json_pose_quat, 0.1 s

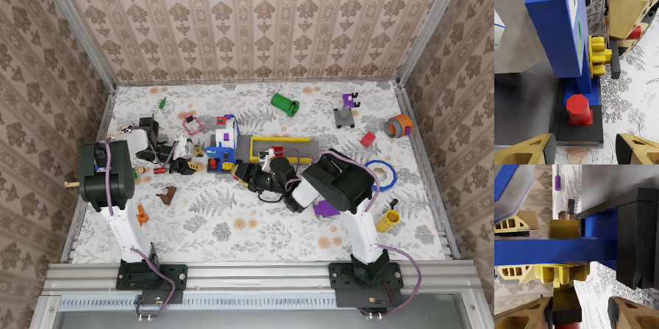R 314 62 41, 38 89 -26, 0 -28 -96, 34. L 351 184 68, 5 -87 -50, -99 0 -11, 38. Camera -158 1 948, 49 3 -87, 0 -100 -3
{"right": {"position": [0.314, 0.062, 0.041], "rotation": [0.590, -0.784, 0.119, -0.155], "gripper": 0.034}, "left": {"position": [0.351, 0.184, 0.068], "rotation": [0.319, 0.590, -0.633, 0.388], "gripper": 0.038}}

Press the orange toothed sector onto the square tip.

{"right": {"position": [0.305, 0.052, 0.055], "rotation": [0.598, -0.779, 0.108, -0.151], "gripper": 0.035}, "left": {"rotation": [0.319, 0.590, -0.633, 0.387]}}
